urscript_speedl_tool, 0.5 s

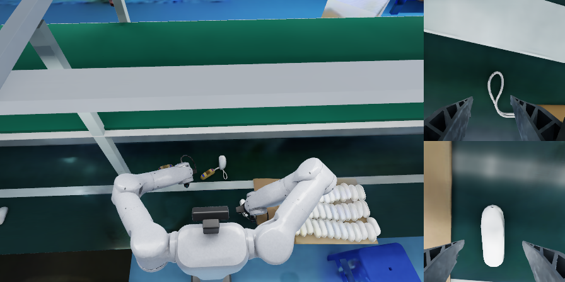R 189 1323 440, -6 98 21, -99 -3 -16, 59. L -159 1345 669, -8 89 44, -97 5 -26, 40. Camera 1390, 0 83 55, 100 0 0

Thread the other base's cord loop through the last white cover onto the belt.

speedl(in_tool([0.018, -0.001, 0.002, 0.01, 0.00, -0.03]), a=5) # right
rq_move(69) # right
speedl(in_tool([0.000, 0.003, 0.007, -0.02, -0.03, 0.02]), a=5) # left
rq_move(130) # left
